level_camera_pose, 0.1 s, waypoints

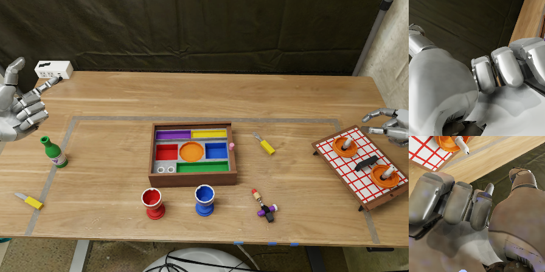R 459 668 530, -77 60 24, -48 -27 -84, 33, tips -64 -144 228, -62 -188 229, -31 -147 129, -10 -149 125, 9 -156 117. L -355 447 497, 75 -40 53, 15 88 45, 95, tips -64 111 217, -67 226 217, -20 150 122, 1 151 118, 20 157 110. Camera 889, 0 80 59, 100 0 0
R615667383423560524452473416033t500500500i500500500m500500500r500500500l500500500 L411612374575460553515588545095t500500500i500500500m500500500r500500500l500500500

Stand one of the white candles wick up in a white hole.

R618675384439573531445490417033
